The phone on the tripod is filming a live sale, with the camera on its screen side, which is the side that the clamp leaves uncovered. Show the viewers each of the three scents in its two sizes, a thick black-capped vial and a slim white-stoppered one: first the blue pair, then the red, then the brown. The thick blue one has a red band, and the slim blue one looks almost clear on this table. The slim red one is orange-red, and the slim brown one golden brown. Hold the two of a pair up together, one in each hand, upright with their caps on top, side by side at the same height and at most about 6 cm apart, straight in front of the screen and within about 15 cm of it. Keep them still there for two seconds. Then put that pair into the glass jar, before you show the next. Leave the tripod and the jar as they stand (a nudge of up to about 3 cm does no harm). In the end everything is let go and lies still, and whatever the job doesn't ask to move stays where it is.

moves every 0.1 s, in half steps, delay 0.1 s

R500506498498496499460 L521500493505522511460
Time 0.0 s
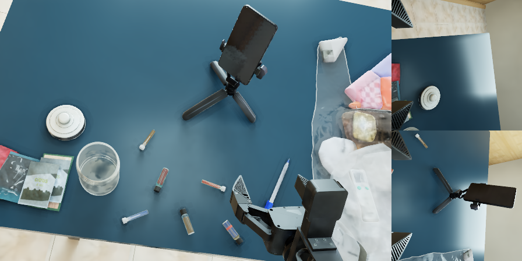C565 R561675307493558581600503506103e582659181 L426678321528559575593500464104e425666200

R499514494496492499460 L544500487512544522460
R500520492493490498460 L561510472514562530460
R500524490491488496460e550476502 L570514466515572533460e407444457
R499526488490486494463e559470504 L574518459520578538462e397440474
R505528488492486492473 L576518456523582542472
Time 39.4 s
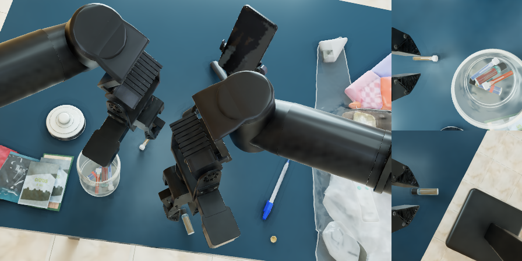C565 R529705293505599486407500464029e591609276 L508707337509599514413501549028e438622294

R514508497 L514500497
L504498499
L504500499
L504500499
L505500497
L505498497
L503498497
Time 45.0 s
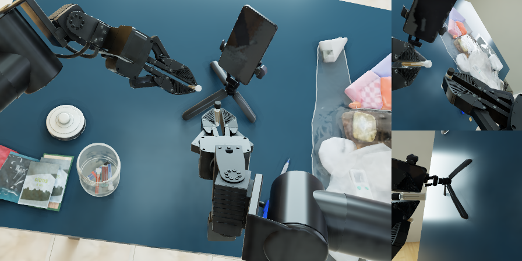C565 R541676337507553584400510502012e613616254 L530676350587548491470540413007e429640284

R516458549545512507490 L527448524449456459494
R515466544541510506490 L524454523453460462494
R510476533530508503490 L520466516464472472494
R508486525519506501490 L520470505474482478494e514530474
R501492514511502501490 L510480506487490489494e511518485
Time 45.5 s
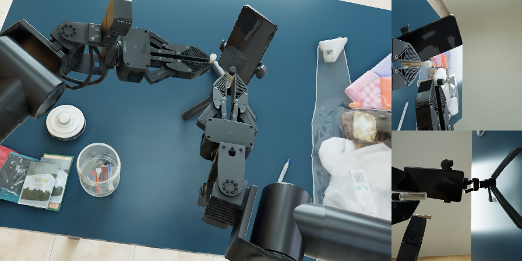C565 R544664348513520597401501513012e611624253 L536666356597520510510504401007e428648276

R501500504 L506486499497496495494
L500490502
L500492502
L499492502
L499492502
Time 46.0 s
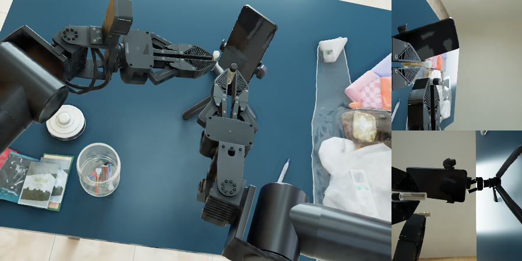C565 R545664349513517598401500513012e610625253 L537665356598518513513500401007e429651274

L499494502
hold
hold
hold
hold
hold
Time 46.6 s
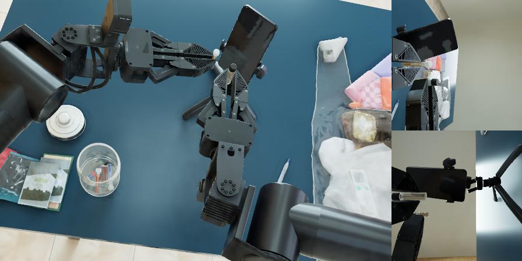C565 R544664349513517598401500513012e610625254 L537664356598517513513500401007e429651274

hold
hold
hold
hold
hold
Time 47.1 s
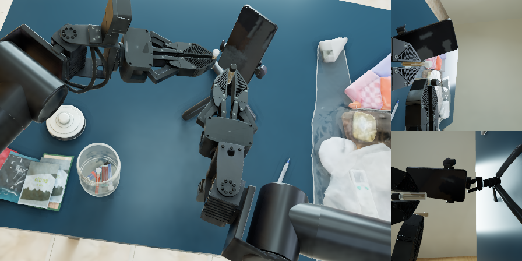C565 R544664349513517598401500513012e610625254 L537664356598517513513500401007e429651274

hold
hold
hold
hold
hold
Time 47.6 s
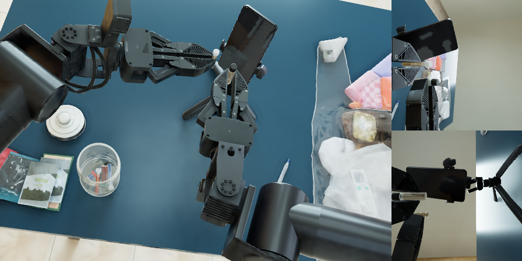C565 R544664349513517598401500513012e610625254 L537664356598517513513500401007e429651274

hold
hold
hold
hold
hold
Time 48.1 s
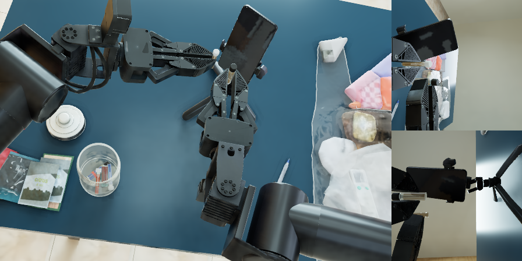C565 R544664349513517598401500513012e610625254 L537664356598517513513500401007e429651274

hold
hold
hold
hold
hold
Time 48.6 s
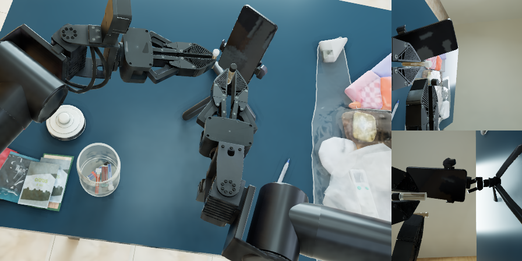C565 R544664349513517598401500513012e610625254 L537664356598517513513500401007e428651274

hold
R474518480480504509490 L485500500501504504494
R446536458461508516490 L469498500504508507494
R403532442448506523490 L459500500507508513494
R389536437441508527490 L456504497510510514494
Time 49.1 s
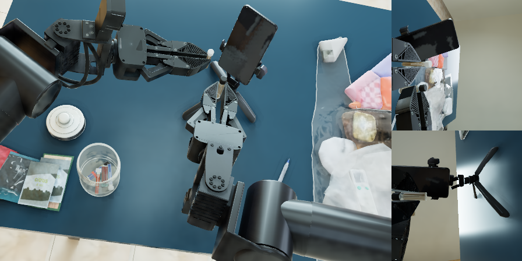C565 R538671343516538591402497519012e606626257 L533664356597520510510502400007e426649275

R373528437437508530490 L457506486510512516494
R367530436433508529490 L458510482510512516494
R366526441433510529490 L461512477510512516494
R368526442433512529490 L463514476510512516494
R379524446438512526490 L468514477510512514494
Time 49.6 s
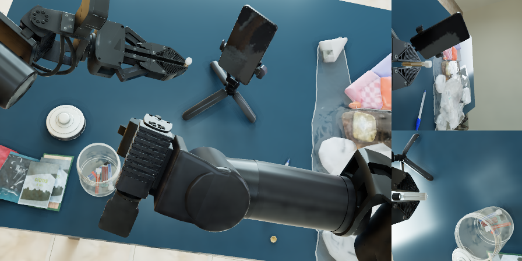C565 R507682325507587549406489533012e587628271 L523666352595532502499510401007e418645276

R390524449442512523490 L470512479510510514494
R418522461455510517490e438486526 L477510483507508511494
R442518473466508513490e459474525 L484506485504506507494
R476506496486504503490 L492506492
R492500502 L497504497
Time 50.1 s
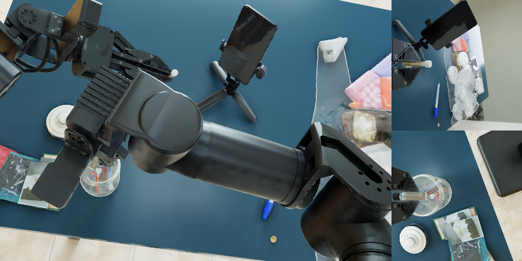C565 R486687314495599509411491545012e571628278 L517668348592540498491515402007e413643275

hold
hold
hold
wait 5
R500518500
R499536502
